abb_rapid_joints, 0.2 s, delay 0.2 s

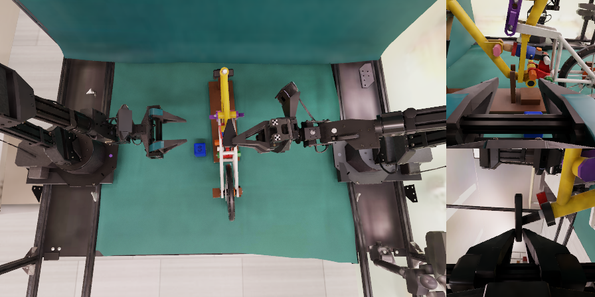R joints -2 -12 46 -12 -38 97, -22 -14 303, -11 99 3, 6 4 -100, 8. L joints 16 4 76 13 -81 -2, 48 131 156, 6 -100 1, -100 -6 0, 52. Camera -150 25 793, 22 -2 -97, 0 -100 2
T_ROB_R: MoveAbsJ [-2.2,-11.6,46.4,-12.4,-37.9,97.2], vmax, fine, tool0;
T_ROB_R: g_MoveTo 7.9;
T_ROB_L: MoveAbsJ [15.8,3.9,75.7,13.1,-80.6,-2.0], vmax, fine, tool0;
T_ROB_L: g_MoveTo 52.4;

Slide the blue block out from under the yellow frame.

T_ROB_R: MoveAbsJ [1.1,-9.1,48.8,-7.2,-41.5,88.2], vmax, fine, tool0;
T_ROB_R: g_MoveTo 0.0;
T_ROB_L: g_MoveTo 53.2;
